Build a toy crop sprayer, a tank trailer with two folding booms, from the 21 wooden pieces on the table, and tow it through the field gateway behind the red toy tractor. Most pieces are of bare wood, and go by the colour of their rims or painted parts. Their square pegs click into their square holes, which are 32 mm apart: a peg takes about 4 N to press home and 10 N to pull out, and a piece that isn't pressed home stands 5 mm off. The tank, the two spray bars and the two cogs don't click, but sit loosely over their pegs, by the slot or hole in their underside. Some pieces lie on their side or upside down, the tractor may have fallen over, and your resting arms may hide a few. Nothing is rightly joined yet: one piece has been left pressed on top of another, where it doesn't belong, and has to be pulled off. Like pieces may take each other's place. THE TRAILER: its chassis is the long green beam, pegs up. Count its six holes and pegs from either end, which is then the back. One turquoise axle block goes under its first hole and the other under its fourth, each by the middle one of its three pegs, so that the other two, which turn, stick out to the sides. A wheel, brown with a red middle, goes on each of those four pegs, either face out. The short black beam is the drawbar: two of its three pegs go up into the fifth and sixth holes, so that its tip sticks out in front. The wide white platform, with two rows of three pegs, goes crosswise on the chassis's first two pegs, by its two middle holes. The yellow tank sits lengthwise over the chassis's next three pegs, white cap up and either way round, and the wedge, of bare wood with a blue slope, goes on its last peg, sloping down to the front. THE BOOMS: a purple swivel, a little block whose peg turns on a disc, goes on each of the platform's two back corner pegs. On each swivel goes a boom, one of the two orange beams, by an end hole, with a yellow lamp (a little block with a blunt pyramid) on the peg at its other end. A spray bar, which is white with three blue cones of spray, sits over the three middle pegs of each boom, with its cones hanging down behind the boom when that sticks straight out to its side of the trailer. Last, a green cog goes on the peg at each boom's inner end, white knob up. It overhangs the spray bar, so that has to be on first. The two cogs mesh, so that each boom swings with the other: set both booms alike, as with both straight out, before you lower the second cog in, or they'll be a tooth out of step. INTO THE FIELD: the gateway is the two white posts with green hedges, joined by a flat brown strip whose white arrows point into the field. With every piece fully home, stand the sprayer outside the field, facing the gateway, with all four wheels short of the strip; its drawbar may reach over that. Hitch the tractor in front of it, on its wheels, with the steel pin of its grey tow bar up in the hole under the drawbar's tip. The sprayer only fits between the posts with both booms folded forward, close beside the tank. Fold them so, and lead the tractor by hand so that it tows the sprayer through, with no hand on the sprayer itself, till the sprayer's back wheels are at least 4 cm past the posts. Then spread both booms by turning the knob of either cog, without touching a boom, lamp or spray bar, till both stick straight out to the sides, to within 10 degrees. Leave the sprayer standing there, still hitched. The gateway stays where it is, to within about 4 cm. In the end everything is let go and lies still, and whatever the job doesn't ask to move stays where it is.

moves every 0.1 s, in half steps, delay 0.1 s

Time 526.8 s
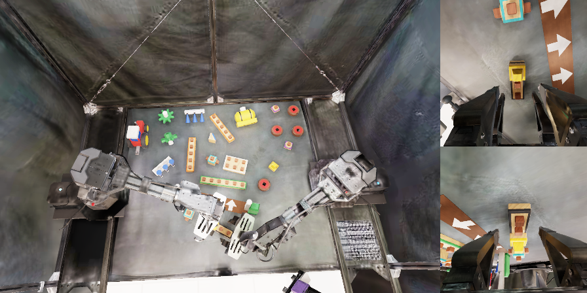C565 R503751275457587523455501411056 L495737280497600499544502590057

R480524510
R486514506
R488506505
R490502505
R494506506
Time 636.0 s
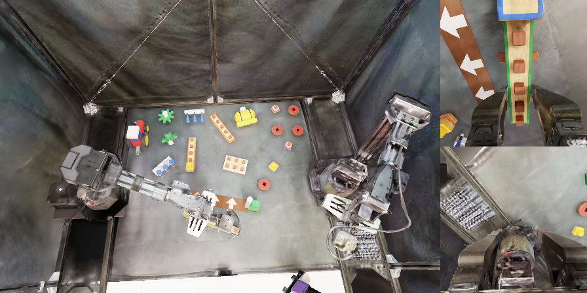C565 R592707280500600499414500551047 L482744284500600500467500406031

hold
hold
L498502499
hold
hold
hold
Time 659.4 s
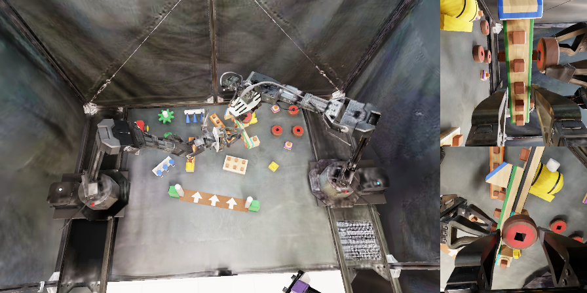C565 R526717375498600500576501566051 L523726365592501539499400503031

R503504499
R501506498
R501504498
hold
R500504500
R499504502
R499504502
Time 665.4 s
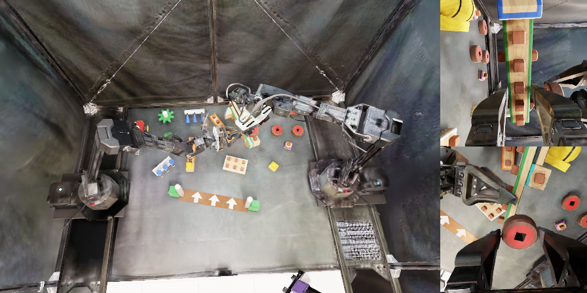C565 R531711357498600498576503565051 L523724365592500539499400502031

R498492499 L498510499
R497496501 L500506500
R497496501
hold
hold
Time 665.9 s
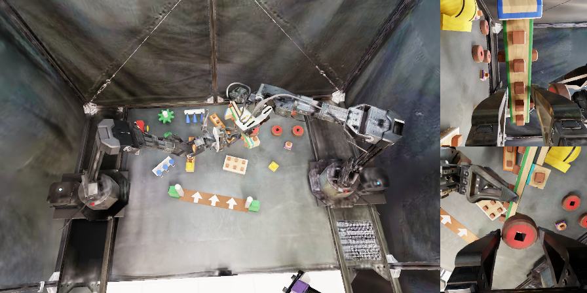C565 R531710357496600499576504565051 L523725365592500539499400503031

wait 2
R496500513500498500490
R494500525500496500490
R489506547501492498490
R485510565499490497490
R484510577499488497490
R483512579499488497490
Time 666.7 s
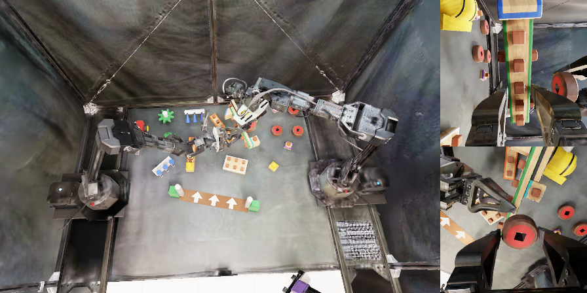C565 R528710364496600499571504570051 L523725365592500539499400503031

R486516569501490498490
R487522559501492498490
R495526536
R500530521
R503530511
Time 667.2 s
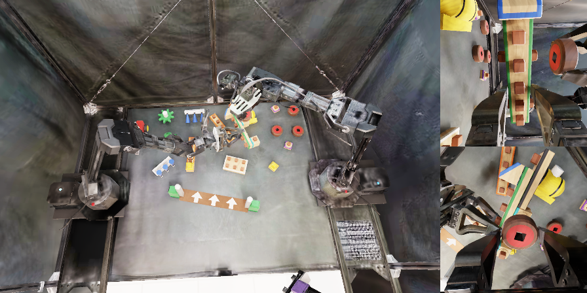C565 R525712375496600499567504574051 L523725365592500539499400503031

R507534504
R511530506
R511522506 L497502501
R510518503
R510516503
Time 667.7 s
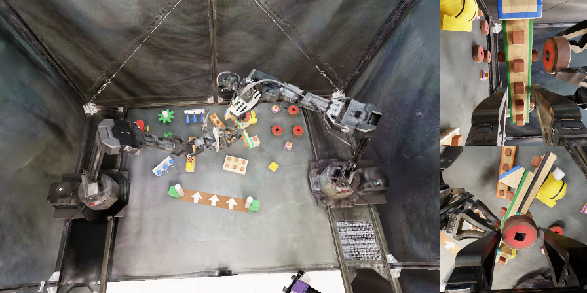C565 R525715375495600500567504575051 L523725365592500539499400503031

R509516505
R507512504
R503508503
R502504501
hold
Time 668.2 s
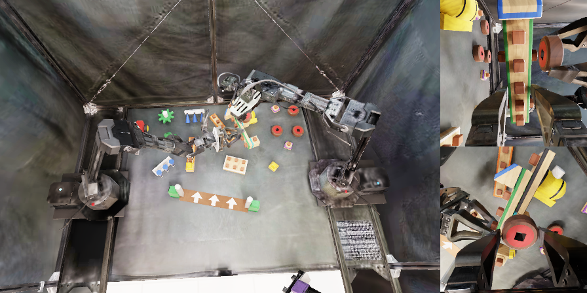C565 R526717376496600499567503574051 L523726365592501539500400503031

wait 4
R503504499
R505508497
R505508497
R503502499
hold
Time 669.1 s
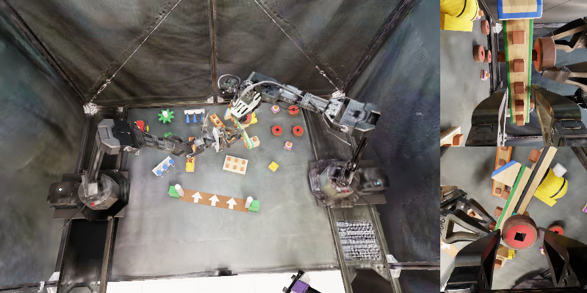C565 R526719375497600498567503575051 L523726365592501539500400503031

R503496499
hold
hold
R501498498
hold
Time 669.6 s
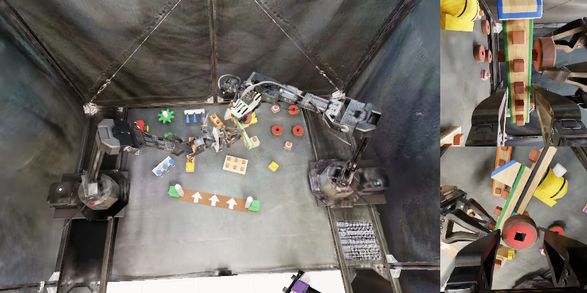C565 R527719375497600499567503575051 L523726365592501539500400503031

R500500500 L499496504
R499500497 L499498502
R499502502
R499504504
R498502499
R496504499498498499490
R496508499
R496512501
R496512501
R497512501
R498510499
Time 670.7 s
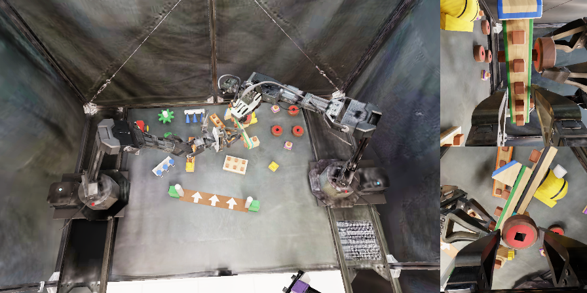C565 R526719375496600499566504575051 L523726365592501539500400503031

R498510499
R498510499
R500510500
R500510500
R500508500
R500508500
R500506500
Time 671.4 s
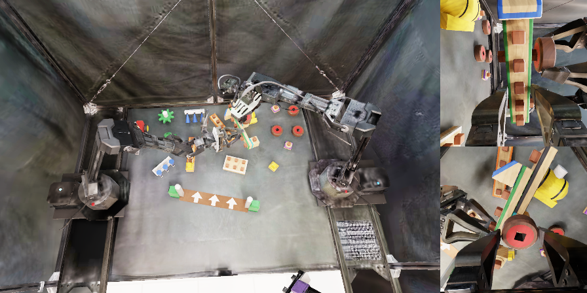C565 R526719375496600498566504575051 L523726365592501539500400503031

R500506500 L503496499
R500506500
R500506500 L503496499
R501506498
R500504500 L502496501
R500504500 L503496499
R500506500
R501508498 L502496501
R500506500
R500506500
R500504500 L501496503
R501508498 L501496503
R500506500 L502496501
R500506500
R500504500
R500494500
R502482501
R505472485
R509466467 L500504500
R517462449 L498506499
R520462431 L496514499
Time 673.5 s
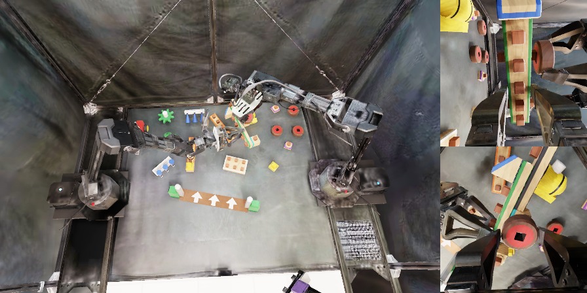C565 R528717373498600497567503574051 L524724365592499539498400501031

R519462428501500503490 L496514499
R521462429 L496514501
R517468440 L496512499
R513474454 L497510497
R507482473 L496508499
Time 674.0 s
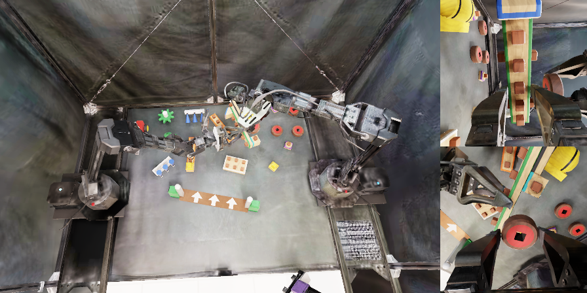C565 R533712361499600497567503574051 L524725365592499539499400502031

R501486485 L496506499
R499488491 L497506497
R498488493 L498504499
R498488493
R498488493
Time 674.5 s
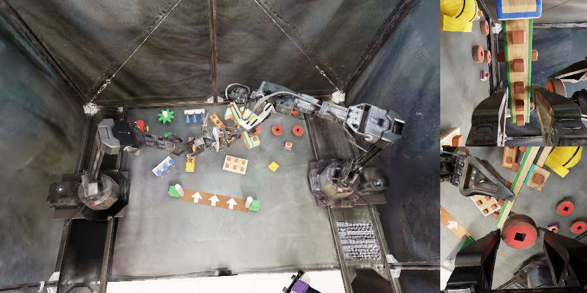C565 R534711359499600497567503574051 L523725365592500539499400503031

R498490493
R497494495
hold
hold
hold
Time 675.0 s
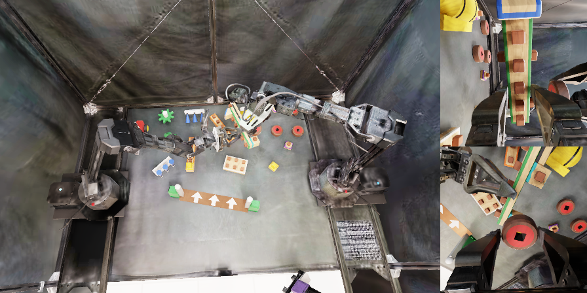C565 R534710358498600497567503574051 L523725365592501539499400503031

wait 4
R496500513500502500490
R490502524500506500490
R483504547500510500490
R479512565498514499490
R475514576498518499490
R473512577500518500490
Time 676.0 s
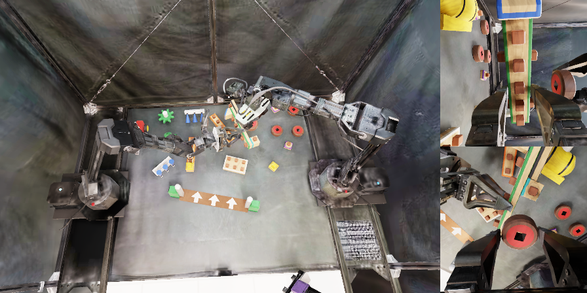C565 R530710364497600498570504571051 L523725365592500539499400503031

R476518568501516498490
R481522559501512498490
R490526537501508498490
R500530521
R501528509
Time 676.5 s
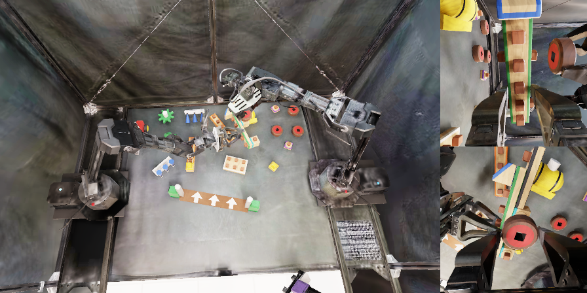C565 R525713375497600498576504565051 L523725365592500539499400503031

R504530506
R507528504
R507520504
R509518505
R507516504
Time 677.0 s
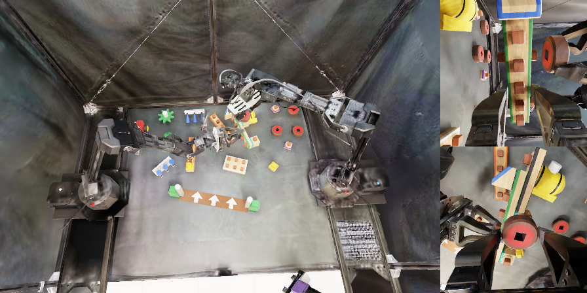C565 R525715375496600499576504565051 L523725365592500539499400503031

R507514504
R505510504
R505506504
R505504504
hold
